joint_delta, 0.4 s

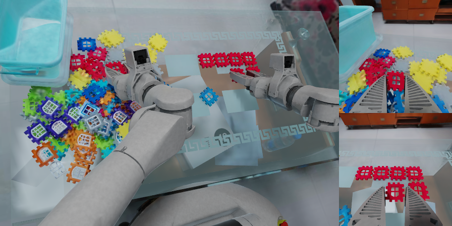R joints -33 -21 -13 -101 64 -65 -49, 647 -219 23, 64 -3 -77, -5 -100 -1, 55. L joints -16 38 94 -86 -110 7 59, 712 184 29, 68 16 -72, 16 -98 -6, 45. Camera 364 288 697, 26 -31 -91, -24 -94 25

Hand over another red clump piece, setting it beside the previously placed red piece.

R414429536380498544586502 L482596458420424531432497
